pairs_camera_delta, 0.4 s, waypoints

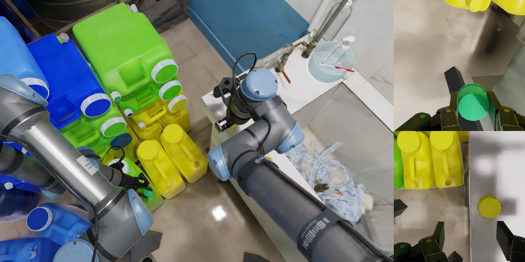R 110 -23 851, -11 26 96, 85 -48 23, 58. L -215 265 1081, 56 44 70, 63 -77 -2, 33. Camera 877, -2 -35 -94

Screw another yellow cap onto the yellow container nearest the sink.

R: position x=+25 y=-17 z=+9 rotation rx=-4.7 ry=+7.4 rz=-0.6 grip=-1 | L: position x=-26 y=+56 z=+101 rotation rx=-2.5 ry=-30.9 rz=-11.7 grip=-33
